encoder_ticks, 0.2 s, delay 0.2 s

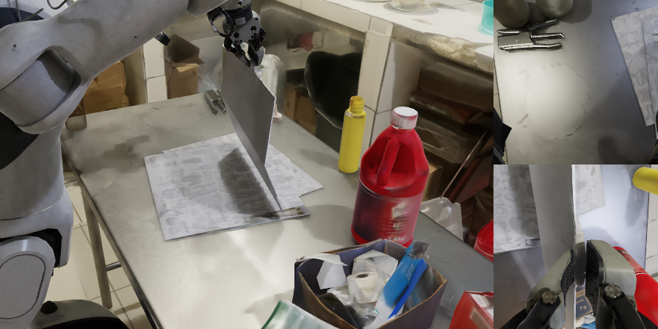R joints 43 -72 -26 -86 13 -13 68, 491 -44 323, 32 9 -94, 93 -23 29, 9. L joints 82 -50 -111 -125 36 -4 -74, 455 351 284, 78 -21 -59, -26 -96 -1, 120. Camera -80 -952 703, 45 73 -52, 85 -52 2
2535,1224,1755,1069,2195,1895,2819,9,2986,1479,790,629,2456,2005,1212,120

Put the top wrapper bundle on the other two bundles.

2519,1225,1748,978,2192,1970,2790,0,2986,1479,790,629,2456,2005,1212,120
